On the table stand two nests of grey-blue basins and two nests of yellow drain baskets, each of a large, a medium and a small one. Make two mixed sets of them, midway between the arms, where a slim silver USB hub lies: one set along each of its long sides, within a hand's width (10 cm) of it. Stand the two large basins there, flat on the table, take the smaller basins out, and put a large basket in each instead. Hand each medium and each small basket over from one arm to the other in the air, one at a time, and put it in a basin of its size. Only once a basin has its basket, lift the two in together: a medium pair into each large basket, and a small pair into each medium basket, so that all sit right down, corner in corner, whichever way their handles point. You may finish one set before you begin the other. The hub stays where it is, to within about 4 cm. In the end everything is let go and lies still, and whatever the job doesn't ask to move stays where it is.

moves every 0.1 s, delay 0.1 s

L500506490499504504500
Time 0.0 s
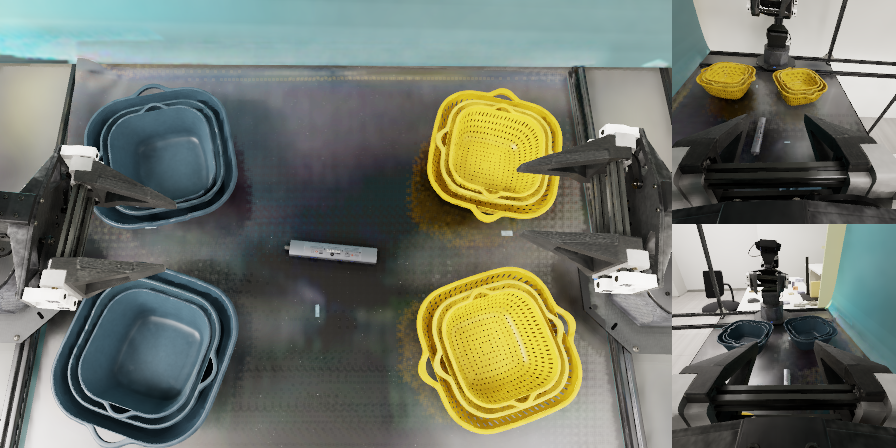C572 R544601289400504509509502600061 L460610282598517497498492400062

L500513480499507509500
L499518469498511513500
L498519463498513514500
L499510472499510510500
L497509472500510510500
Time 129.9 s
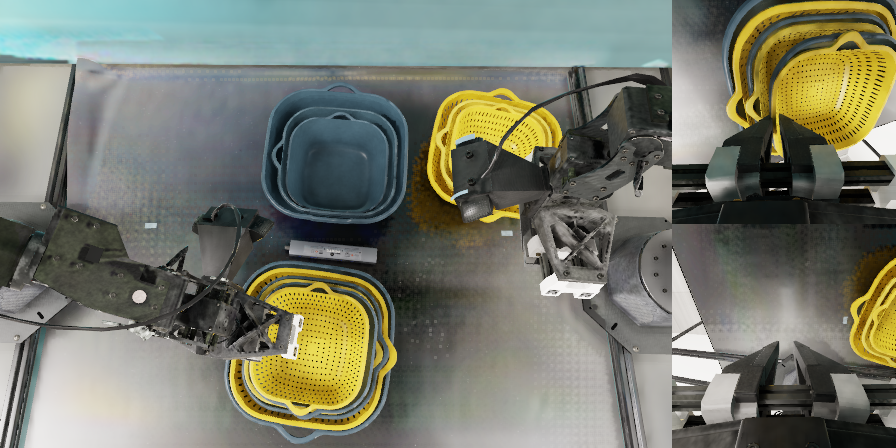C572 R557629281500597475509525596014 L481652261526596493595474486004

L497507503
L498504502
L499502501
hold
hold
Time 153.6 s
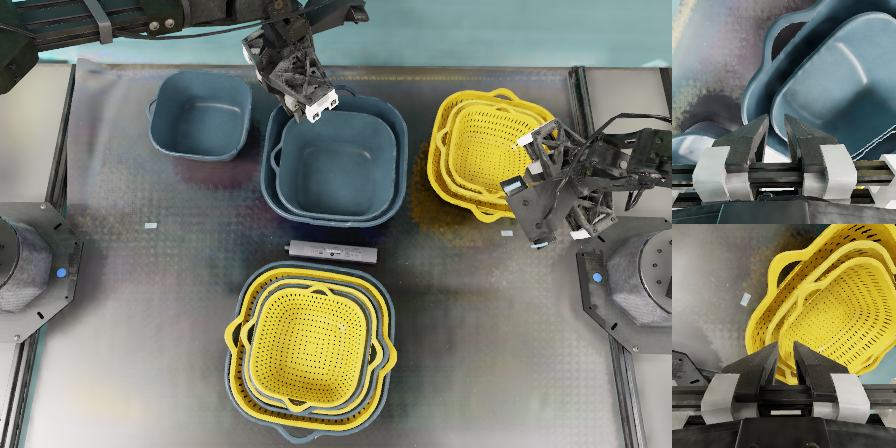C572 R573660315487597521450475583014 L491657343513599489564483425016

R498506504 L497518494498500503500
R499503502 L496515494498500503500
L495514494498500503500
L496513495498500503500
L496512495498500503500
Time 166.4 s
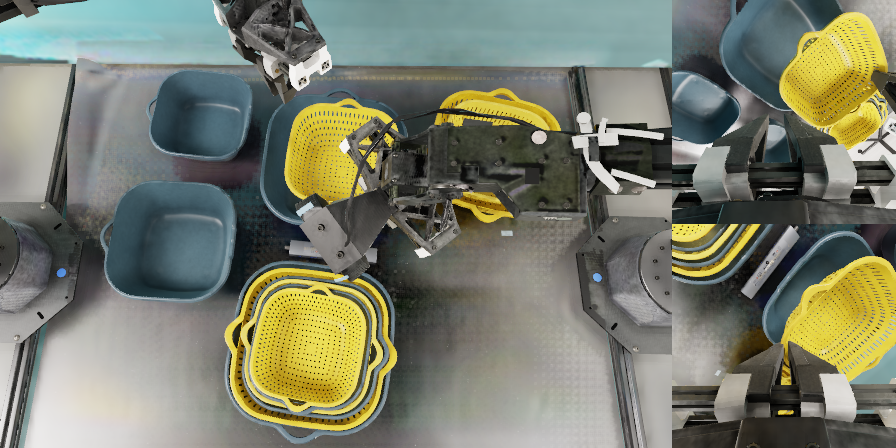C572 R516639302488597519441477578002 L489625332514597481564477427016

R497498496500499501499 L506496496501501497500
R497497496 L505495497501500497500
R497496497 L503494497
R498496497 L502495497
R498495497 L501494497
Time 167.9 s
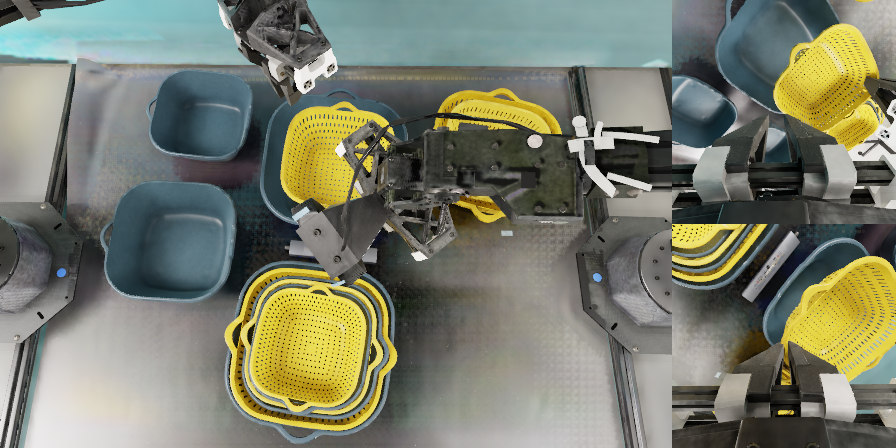C572 R515638301487597519441477577002 L491624331516597482563476426016

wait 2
L504510498500502499506
L507519497499503499506
L506519497499503499500
L504521497
L503523497
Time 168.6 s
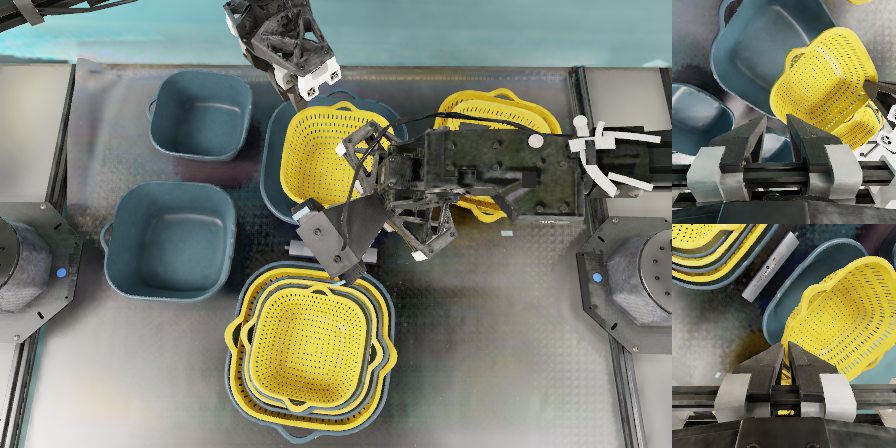C572 R515638301487597519441477577002 L493626330518597482561475425022

L503523497
L502521497
L501519497
L501518498
L501518498
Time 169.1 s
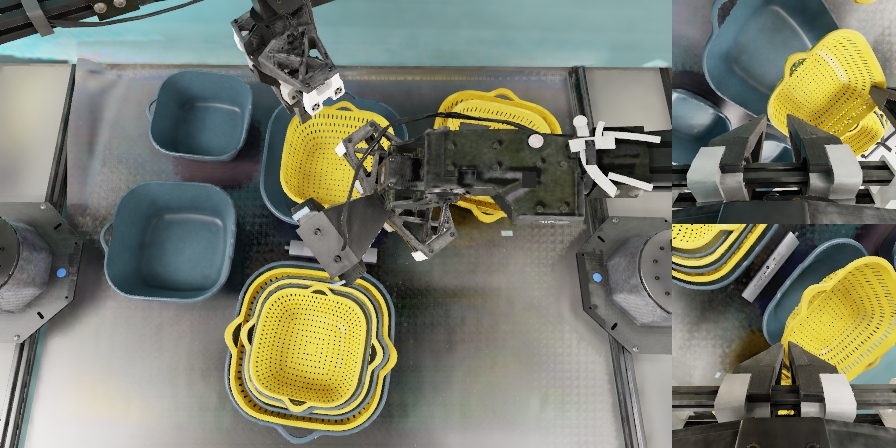C572 R515638301487597519441477577002 L494632329519597482561474425022

L501518498
L501517498
L500514499
L499512499
L499510499
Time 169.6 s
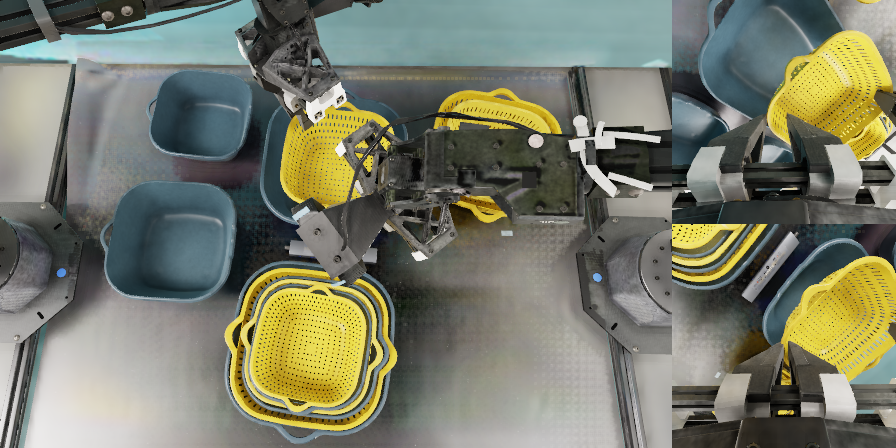C572 R515638301487597519441477577002 L494635329519597482561474425022

L499510499
L499510499
L500507500
L500504500
L499502500
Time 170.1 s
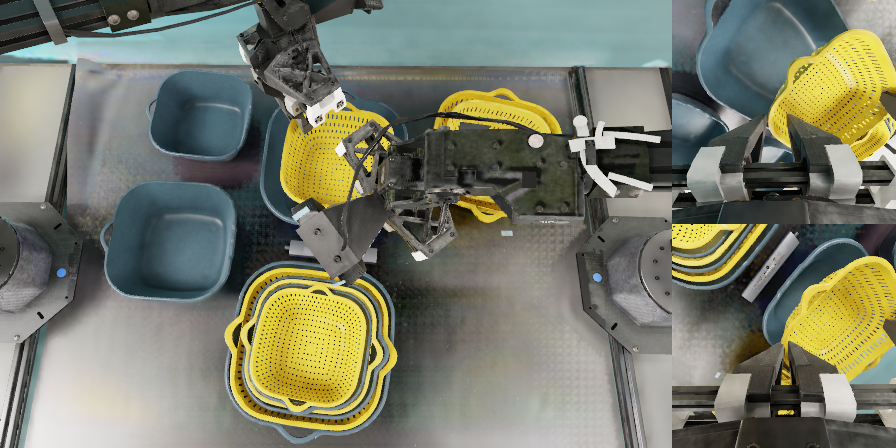C572 R515638301487597519441477577002 L494637328517597481561475425022

hold
hold
hold
L500500500500500500479
L500500501500500500479
L500500500500500500491
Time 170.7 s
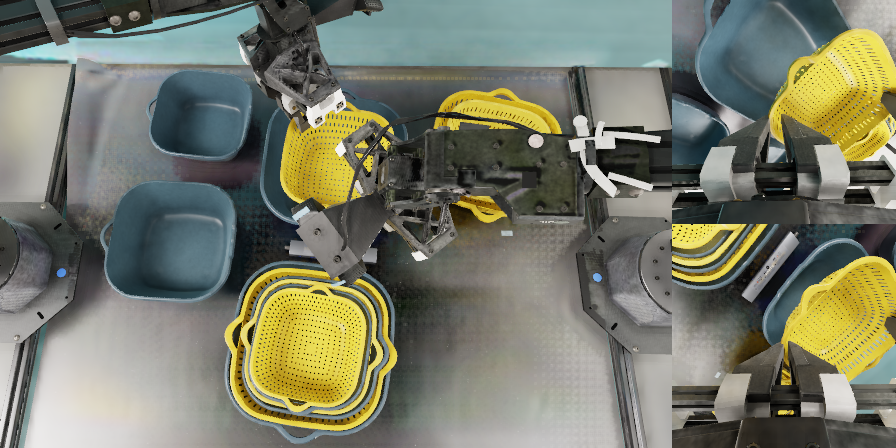C572 R515638301487597519441477577002 L494637328517597481560475425006

hold
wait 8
R500499500501500500519
R500500499500500500519
R501500499500500500513
hold
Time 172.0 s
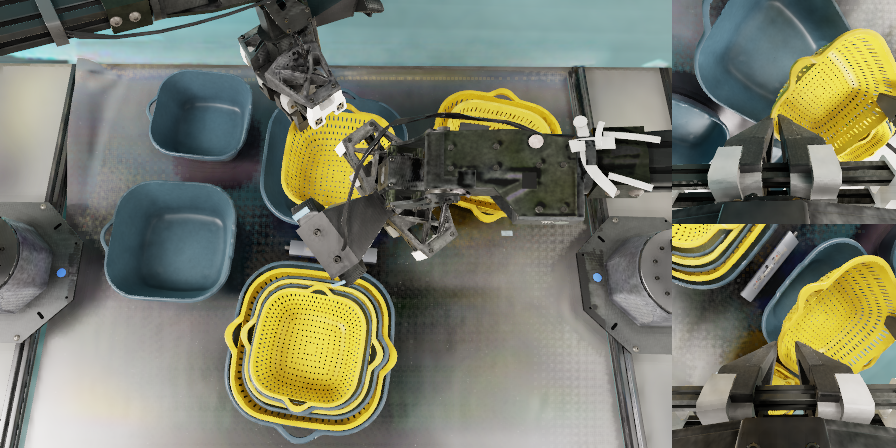C572 R515638302487597520441476577019 L494637328517597481560475424002

L499500503
hold
L499499502
L499499502
hold
R502494498
R503487497
R504478495
R504470494500501500500
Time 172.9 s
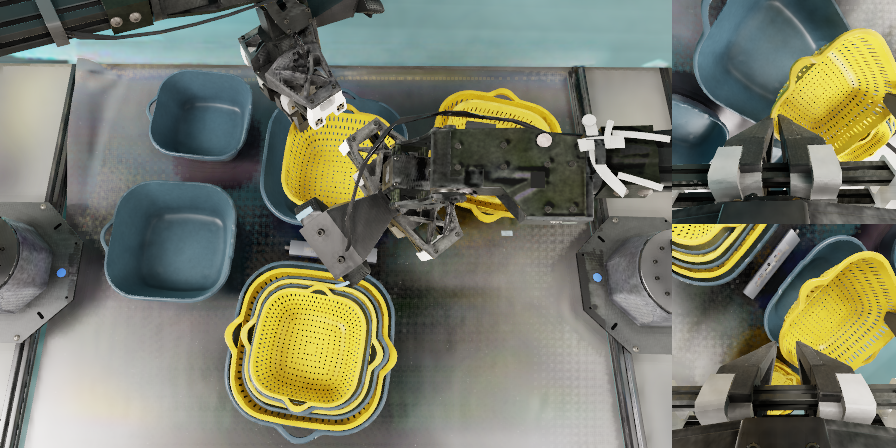C572 R516636301487597520441477577020 L494637328517597481560475424002

R508478498500505501500 L496498501500496500499
R512490501500507501500 L492496501500492500499
R517500505500510501500 L484495502500486500499
R522507506500512499500 L478493503501482499499
R524510508500513499500 L475495504501480499499
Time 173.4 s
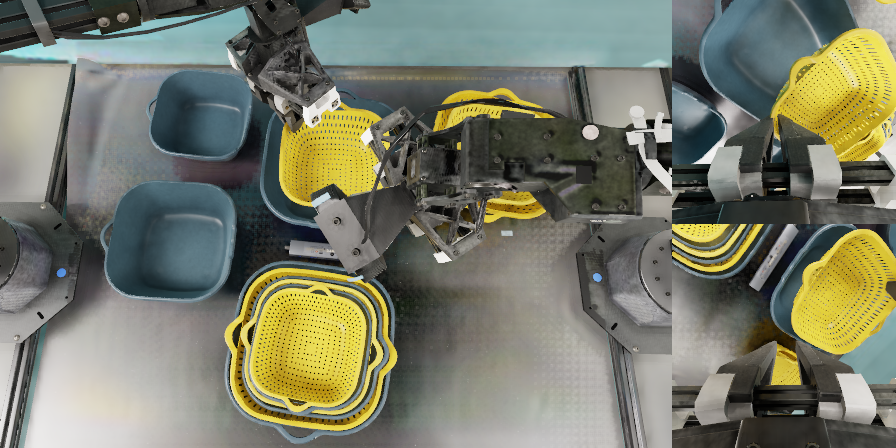C572 R522630300488597520449477583020 L491638328518597482569475433002

R524511509500513499500 L474496504502479499499
R525512511500513499500 L473499503501479499499
R524513512500514499500 L473500503501479499499
R524513511500514500500 L473501503501479499499
R524514511500513499500 L474502503501480499499
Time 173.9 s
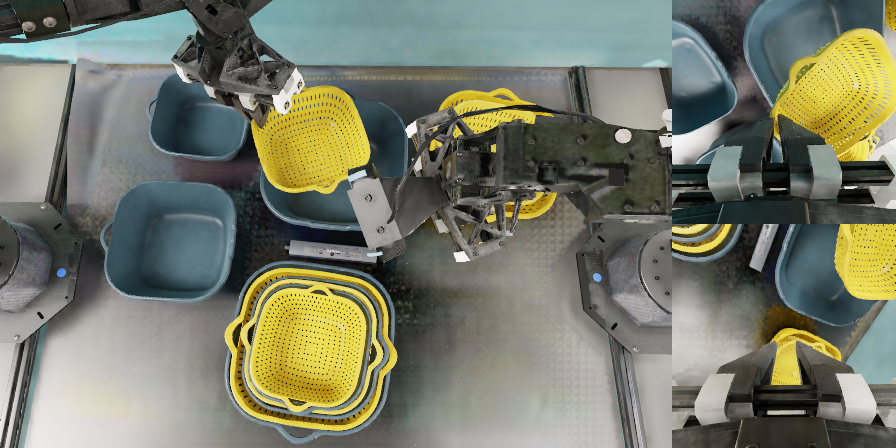C572 R532634302493597522467477592020 L479638330523597490588475460002

R524514511500513499500 L474503503501480500499
R524514511500513499500 L473503503501479500499
R524515510500514499500 L473504503501480500499
R524515510500514499500 L474505503501480500499
R524516510500513499500 L473506503501480501499
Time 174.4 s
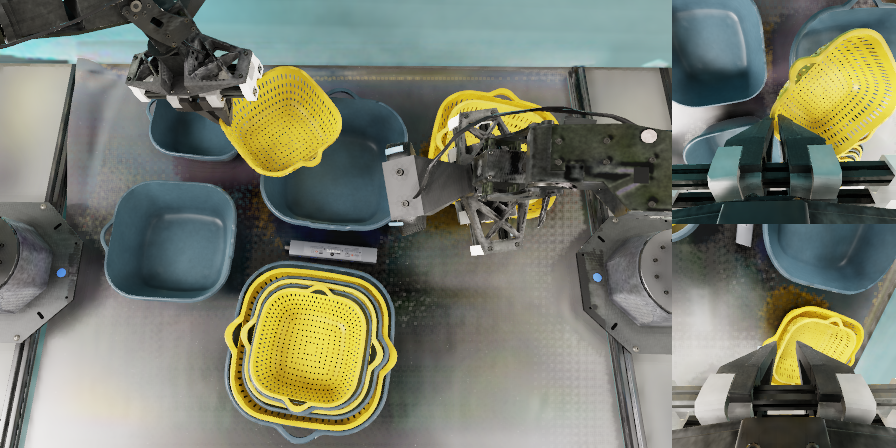C572 R543639305497597522487477597020 L467639332525597498596475491002

R523515511500513499500 L473506503500480501499
R523516511500513499500 L473506503500480501499
R524517510500514498500 L473507504501479501499
R524518510500514498500 L473507504501480501499
R523518510500513498500 L473507504501480500499
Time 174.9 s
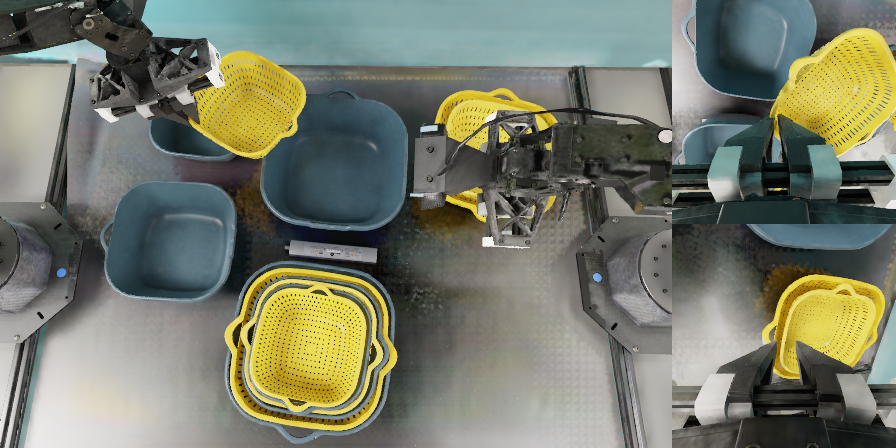C572 R554645308502597522509478597020 L454641333523597507593475526002

R520517509500512499500 L473509503500480501499
R516516507500510498500 L475509503500482501499
R511513505500506498500 L482508502500488501499
R507510504500503498500 L486507502500490501499
R504509504 L487507501500490501499
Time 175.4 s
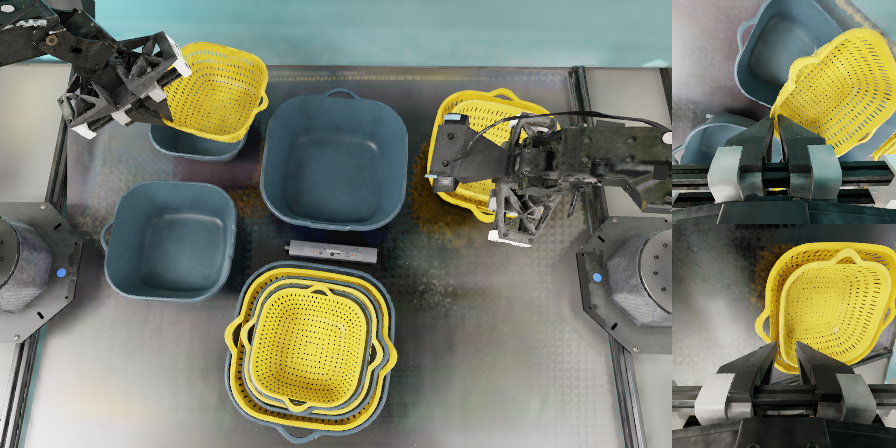C572 R559649310505598522521478595020 L445643334522597512584475548002

R503509504500502498500 L487508501500491502499
R503508504500502498500 L489507501500493502499
R503508503500502498500 L490507501500494501499
R503510503 L491508501500494501499
R503512503500501497500 L492509501500493501499
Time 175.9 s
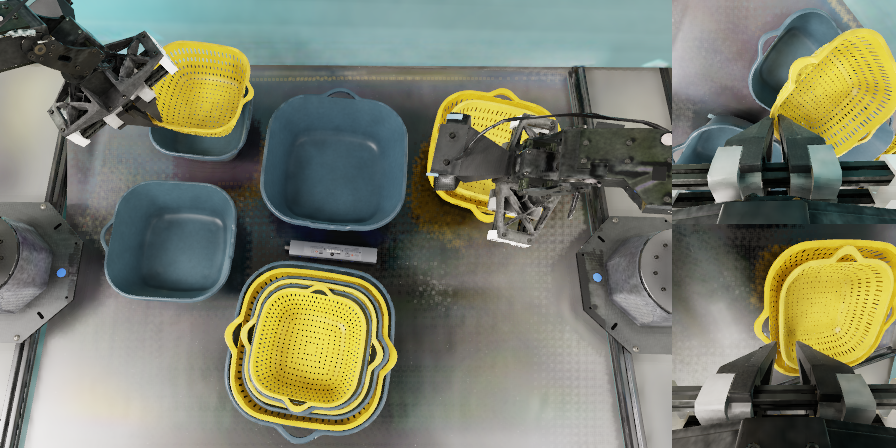C572 R560650310504598522523478595020 L440645335520597515577475559002

R503512503500501497500 L493509500500494502499
R503510503500500497500 L495507500500497502499
R503508503500500497500 L497505500
R503507503500500497500 L498504500
R503507503500500497500 L498503500
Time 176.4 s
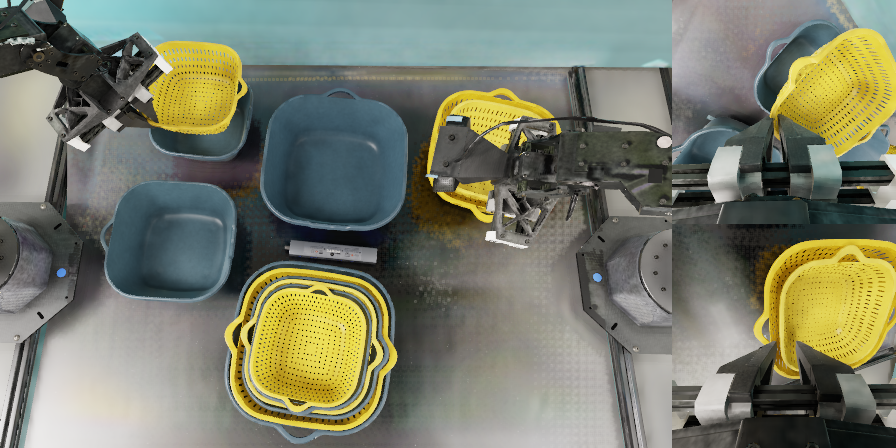C572 R560652310504597522523478595020 L439646335518597517573475564002

R502507502500501497500 L498503500
R502505502 L499503499
R502503501 L499503499
R501501501 L500502499
hold
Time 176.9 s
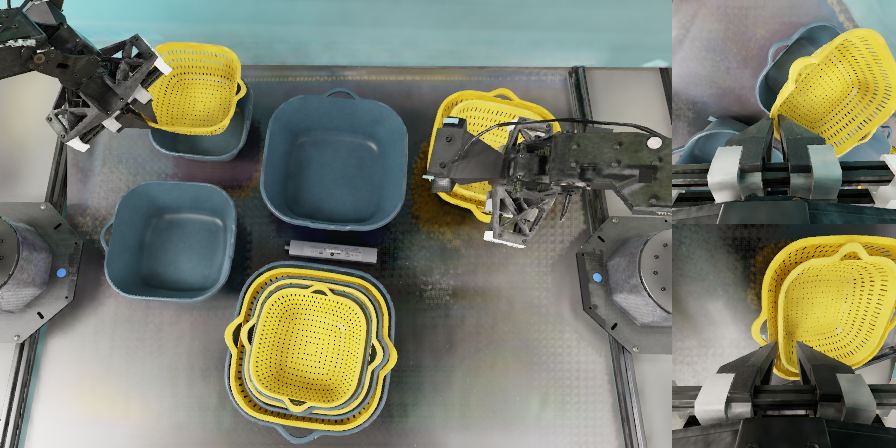C572 R560653311506597522523477595020 L438647335518597517573476564002

hold
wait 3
R500502501499499500500 L500508500
R501504503 L499516500500501500499
R500508502 L499522499
R500511501 L499523500500502500499
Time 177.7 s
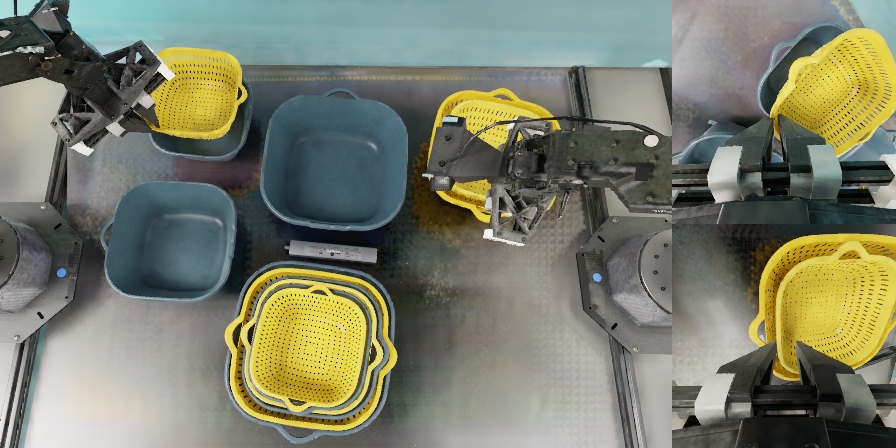C572 R561654312507597522523477595020 L438650335517597516574476564002

R500510499 L500518500
R500509500 L500515500
R500508500 L499514500
R500508500 L499513500
R500505500 L500508500
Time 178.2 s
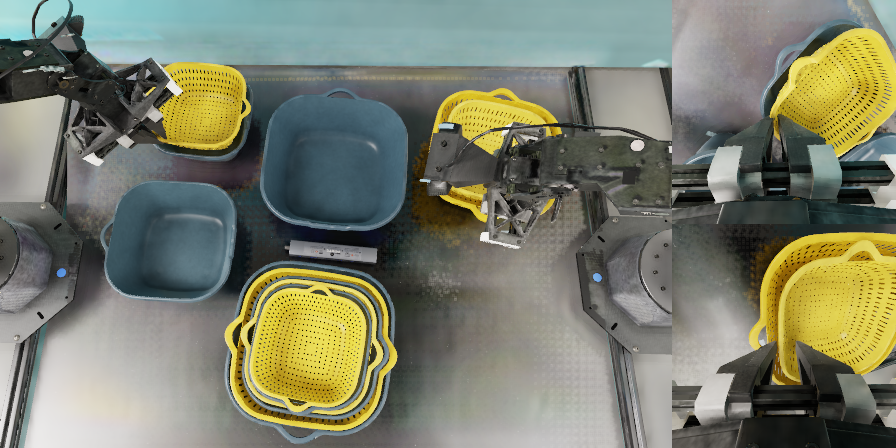C572 R561658312507597521523478595020 L438658335517597516575476562002

R500505502 L500505500
R500506503 L500504500
R501507504 L499504500
R501507505 L499504500
R501506504 L499503500
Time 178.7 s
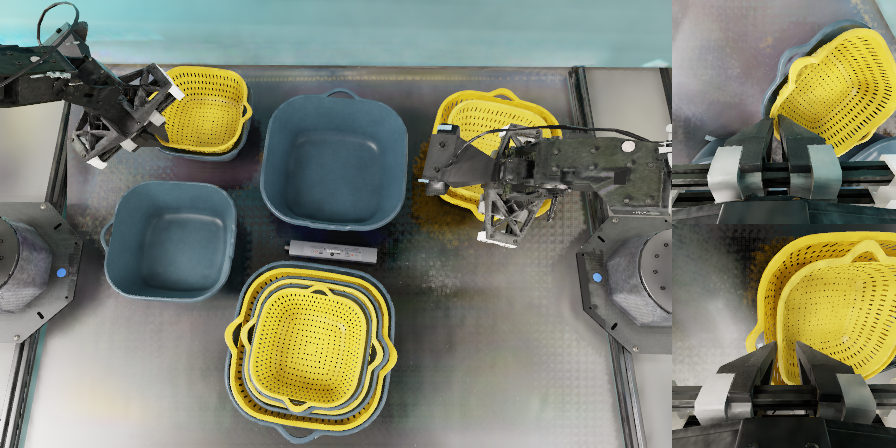C572 R561661313506597521523478595020 L438660335517597516575476562002

R501504502 L500502500
R500502501
hold
hold
hold
hold
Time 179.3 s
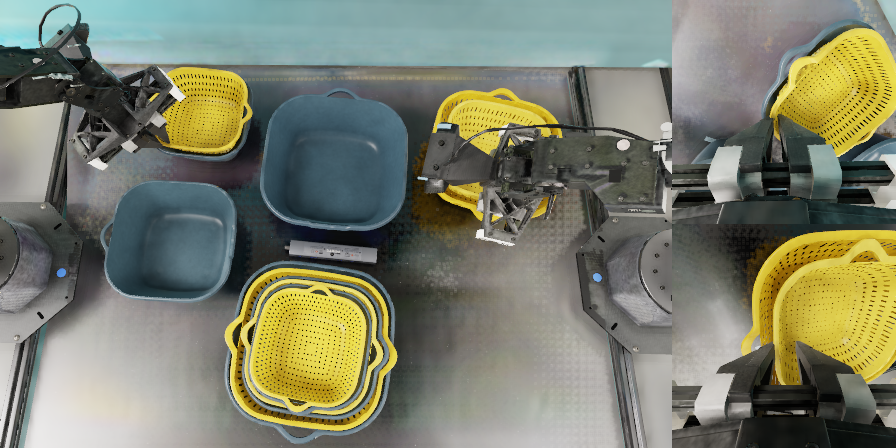C572 R561662314507597521524478595020 L438661335517597516575476562002

R500501498500499500480 L500500501499500500514
R499502496500499500480 L501500502500500500513
R499502496500500500493 L502500503500500500509
R499501496 L502499503
R499501495 L502495502
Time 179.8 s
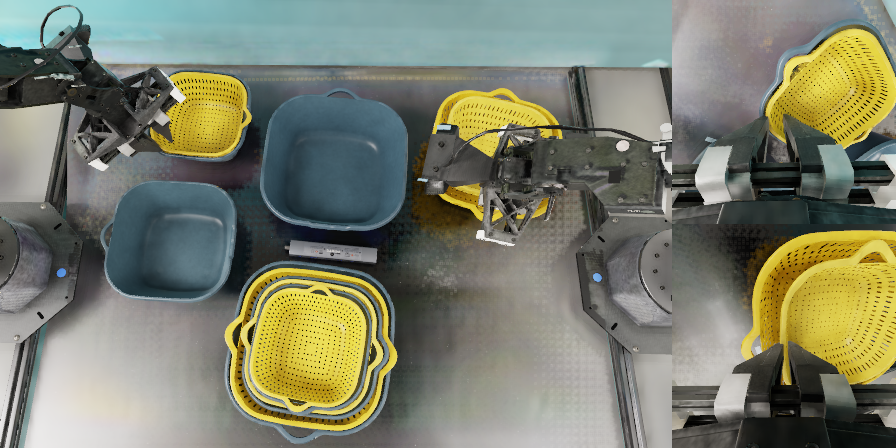C572 R561662314507597522523477595002 L438661335517597515575477562014

R499501496 L501492502
R499495496 L501487502
R499490496 L501483503
R499479497 L501480503
R496469498 L501480502
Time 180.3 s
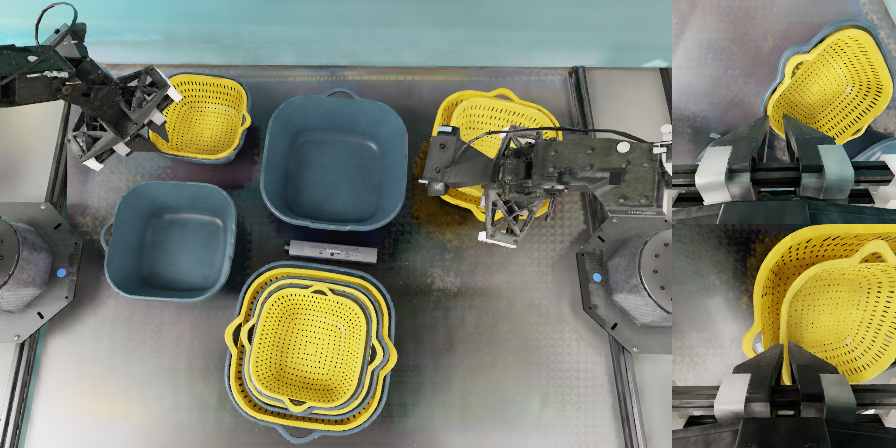C572 R562661313509597521523478595002 L437659334516598514575478562014

R495475499 L502485503
R494477498 L503486504
R495477498 L503485504
R494476499 L504485505
R494478499501498503499 L504486505
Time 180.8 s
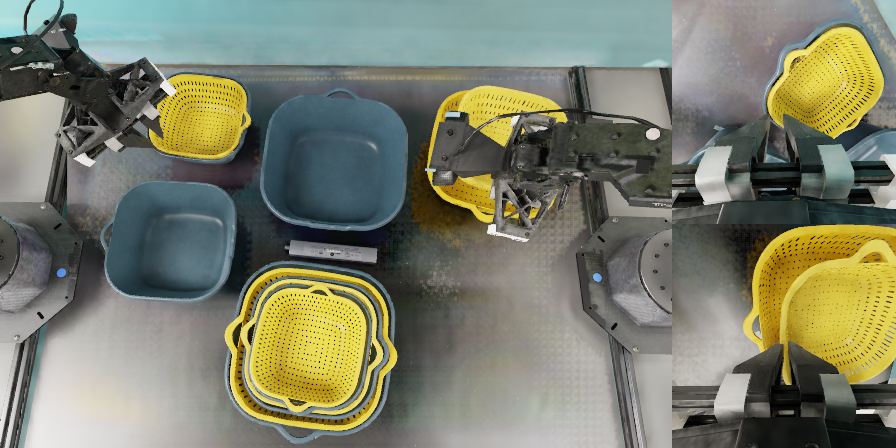C572 R562653313509597521524478595002 L437655333516598514575478562014

R495481499500499503499 L503488505
R495479498 L503486504
R495477499 L503484504
R495481499 L503487505
R495488499 L503490505
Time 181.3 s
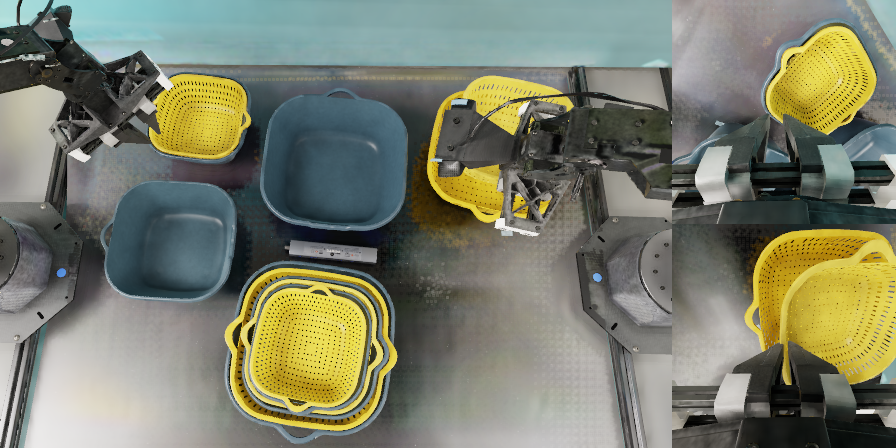C572 R562646312508598520523478595002 L437652333516598514575478562014

R496492499 L503493505
R495493499 L503493505
R495493500 L503493505
R495493500 L503493505
R496495499 L503495504
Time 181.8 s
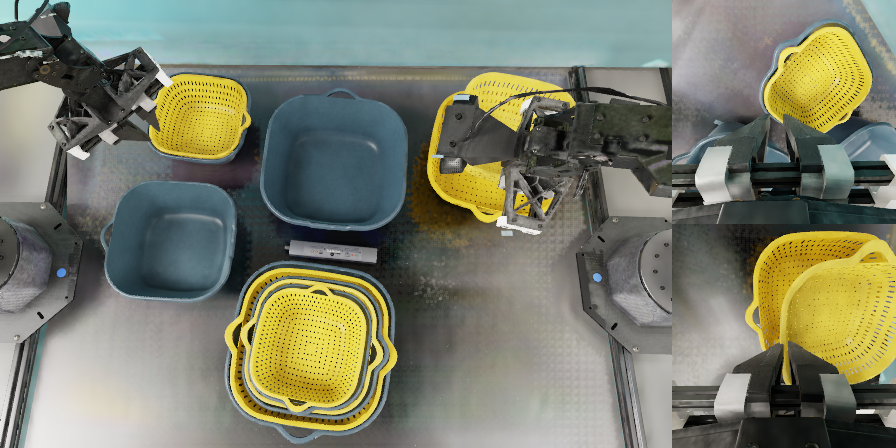C572 R562645312507598520523478595002 L437650334517597515575478562014

R498497499 L501497502
hold
hold
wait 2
R498498500500498500499 L503496500500504500509
R497497500500497499499 L507491500501508501509
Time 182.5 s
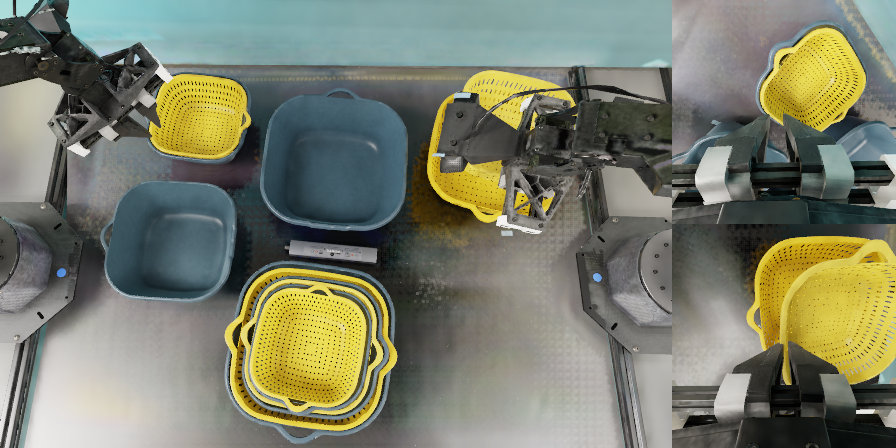C572 R561644312506598521523479595002 L438649334518597516575476561016

R492494498501494500499 L514486499501514501505
R488493496500492500499 L520483498502518501500
R482493495500489499499 L525484496502521502500
R478494495500488499499 L526484496501521502500
R476495494500487499499 L527485496501522502500
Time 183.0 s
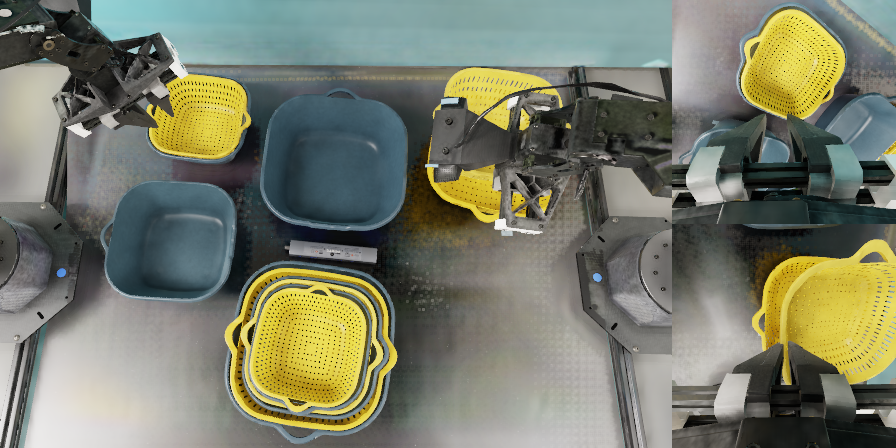C572 R556640311503598522512478597002 L445642335519597515588476542022

R476496494500487499499 L527485496502522501500
R476496494500487499499 L527485496502522501500
R475496493500487499499 L528485495502521501500
R475497493500487499499 L528486495502521500500
R475498494500487499499 L528485496502522500500
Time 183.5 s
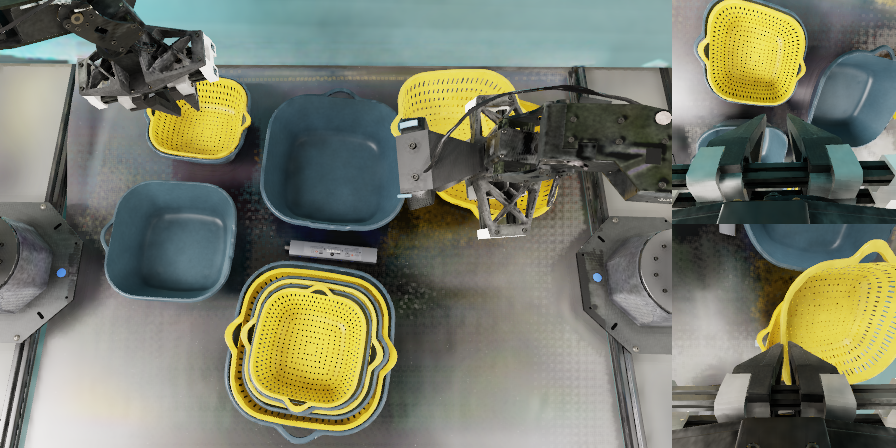C572 R545637309498598522491478597002 L456635335521597512597478510022

R475498494499487499499 L528485496502522500500
R475497494499487499499 L528485496502521500500
R475498493500488499499 L529485495502521499500
R475498493500488499499 L529485495502522499500
R475498493500487499499 L529485495502522499500
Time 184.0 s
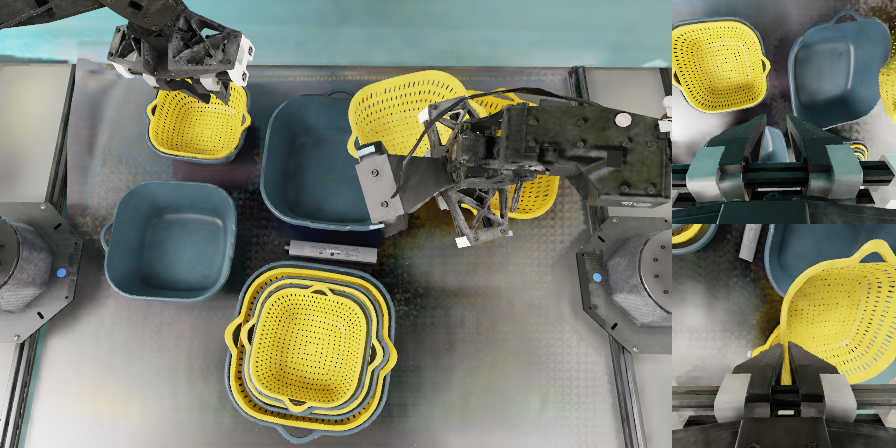C572 R533635306495598521471478593002 L468629334524597508595478476022

R475498494500487499499 L529485495502521499500
R475498493500487500499 L529485495502521499500
R475499493500487500499 L529485494502522498500
R477500494499488500499 L528486493502521498500
R480500495499491500499 L526487494501519498500
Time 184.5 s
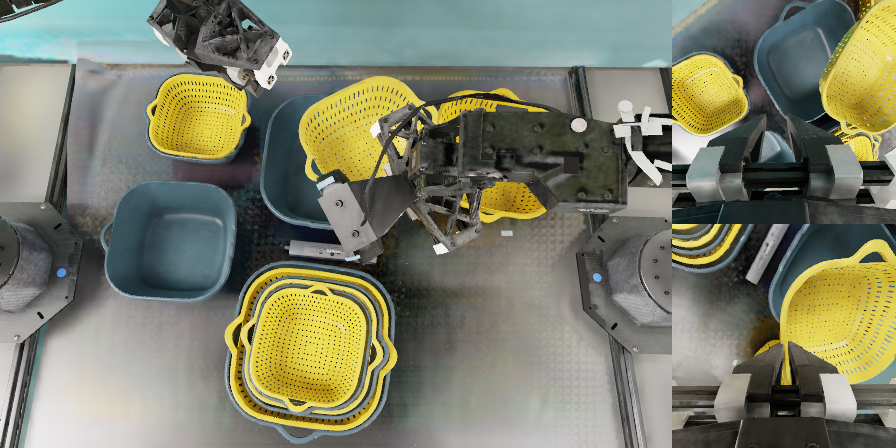C572 R522634303491598519451479585002 L480623334527596503581479446022

R485501496500494500499 L521490494501514498500
R490501497500495500499 L518493494501512498500
R493502497500496500499 L516494494501511498500
R494501499 L514495494500510498500
R494501498499498500499 L513496494500508498500
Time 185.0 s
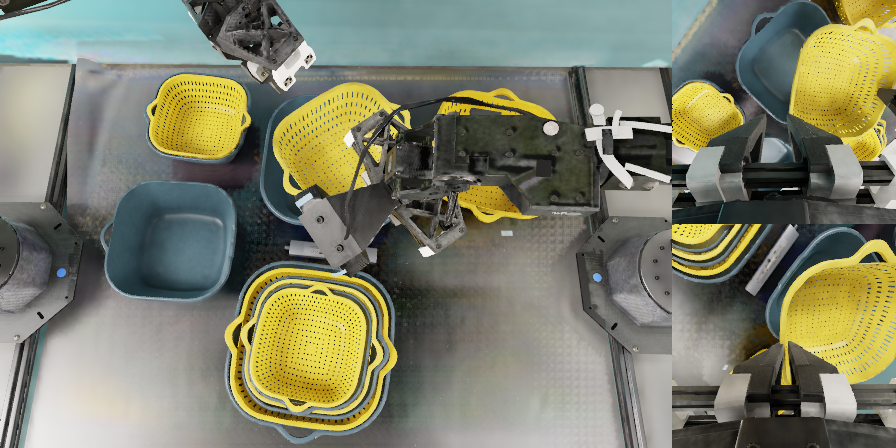C572 R517634302489598518444479580002 L487620333528596500569480430022

R496501499 L510496494500506499500
R497502499500498500499 L508499493500504499500
R498503500 L506502493
R497504499500498500499 L505505494
R498503500 L504503494
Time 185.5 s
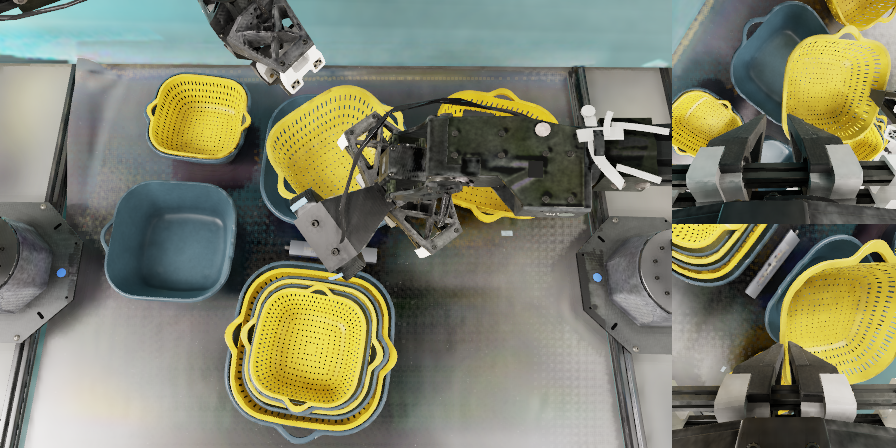C572 R516635301489598518442479579002 L490620333529596499565480427022

R498502500 L502503494
L501504493
L501504493
L501502495
L500500496
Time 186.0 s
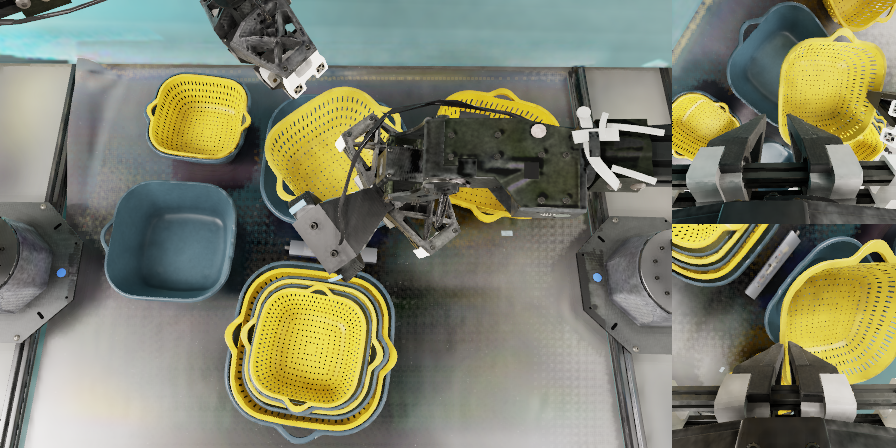C572 R515635301489598518441479578002 L491621332529596498564479426022

hold
hold
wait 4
L504508498500502499500
L508515497500504498500
L508514497500504499500
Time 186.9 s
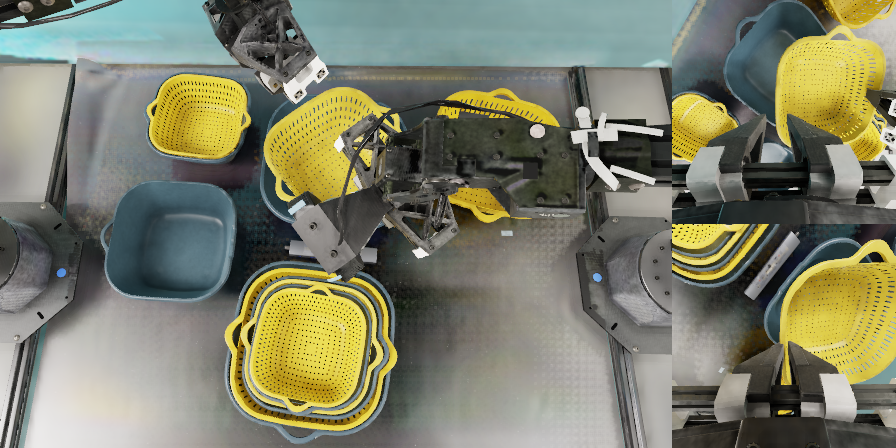C572 R515636301489598518441479578002 L491622331530595498562479425022

L506518497
L504519498
L503519497
L503517498
L502515498
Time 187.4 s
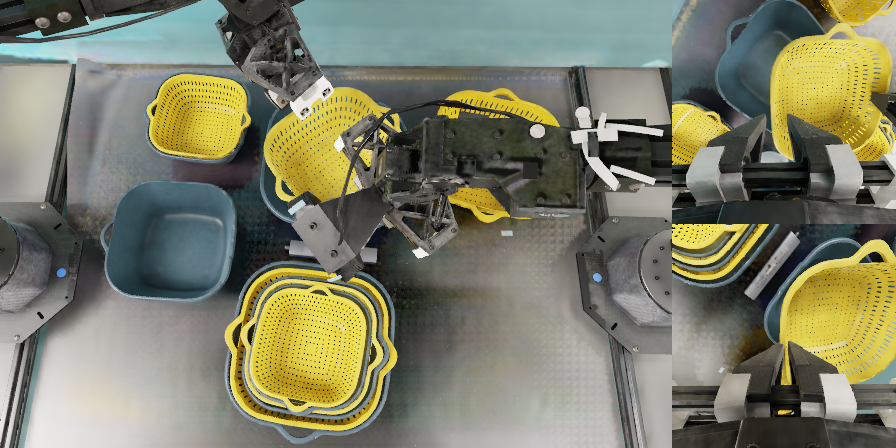C572 R515636301489598518441479578002 L493628330531595497560478423022

L502513499
L502513499
L502513499
L502514498
L502511498
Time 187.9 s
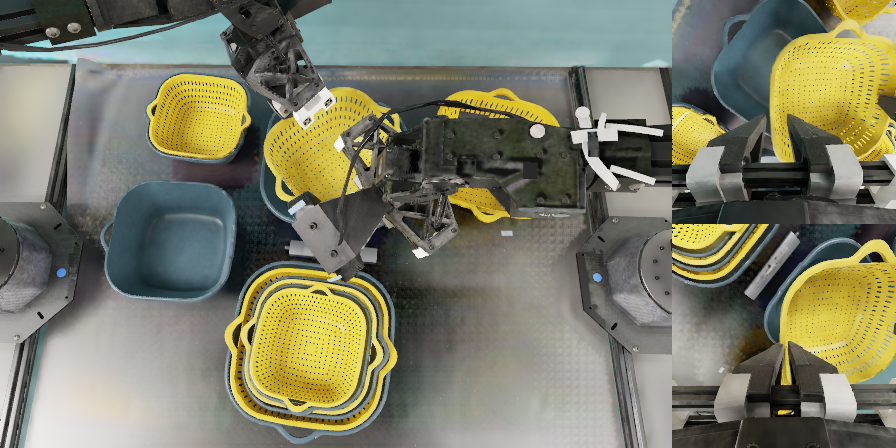C572 R515635301489598518441479578002 L494632329531595497560478423022

L501508499
L501506500
L500505500
L500504500
L500504500
L501504500
L501502500
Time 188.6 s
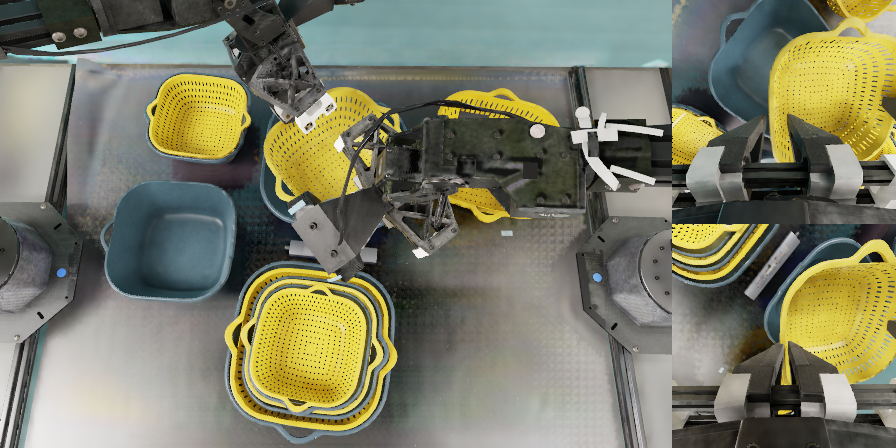C572 R515635301489598518441479578002 L494633329531595497560478423022

hold
hold
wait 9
L500500501500500499478
L500500501500500499478
L500500500500500500491
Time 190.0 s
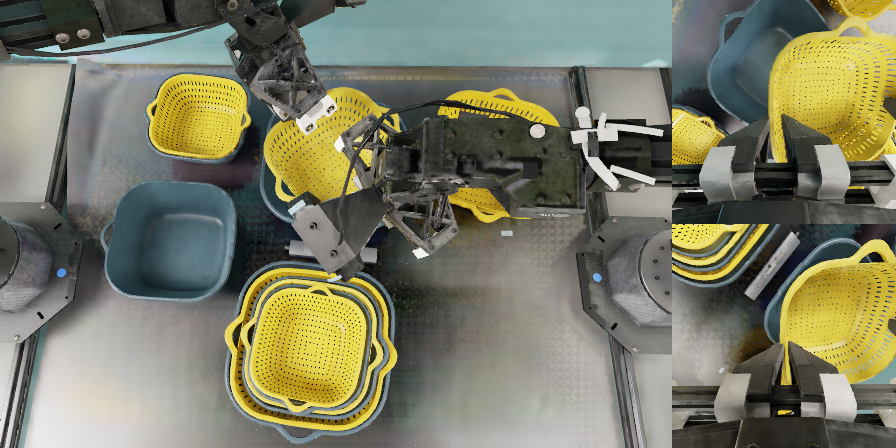C572 R515636301489598517441479578002 L494634329530595497560478423006

hold
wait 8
R501500500500500500519
R501500500500500500519
R500500499500500500513
hold
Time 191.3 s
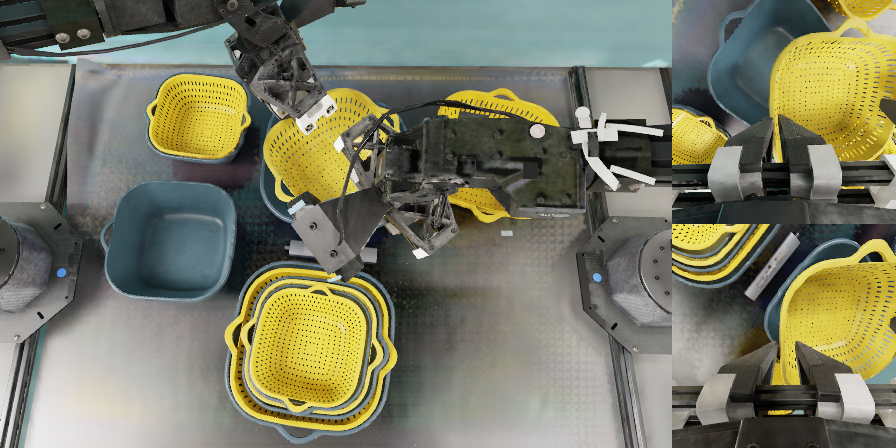C572 R515636301489598517441479578019 L494634329530595497560478423002

hold
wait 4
R501493499
R502486498
R504475496
R505468493
